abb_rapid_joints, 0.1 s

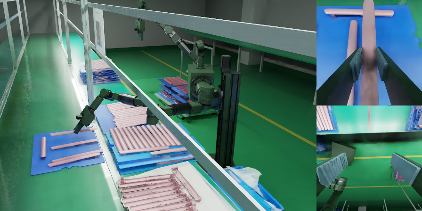R joints 46 80 -83 -3 163 131 -33, 555 -506 485, 0 0 -100, 35 -94 0, 86. L joints -7 53 6 -68 -64 67 -58, 860 512 72, 60 20 -78, 33 -94 1, 25. Torso joints 479. Base. Camera 321 2122 825, 3 -94 -34, -100 -3 0
T_ROB_R: MoveAbsJ [45.6,79.7,-82.5,-3.3,163.2,131.5,-33.4], vmax, fine, tool0;
T_ROB_R: g_MoveTo 86.0;
T_ROB_L: MoveAbsJ [-7.0,53.3,6.0,-68.4,-63.9,66.6,-57.7], vmax, fine, tool0;
T_ROB_L: g_MoveTo 24.9;
Set_torso [479.1];
Set_base [0.0,0.0,0.0];

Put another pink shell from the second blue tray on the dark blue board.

T_ROB_L: MoveAbsJ [-6.5,53.6,6.2,-66.7,-63.2,66.4,-57.8], vmax, fine, tool0;
T_ROB_L: g_MoveTo 9.5;
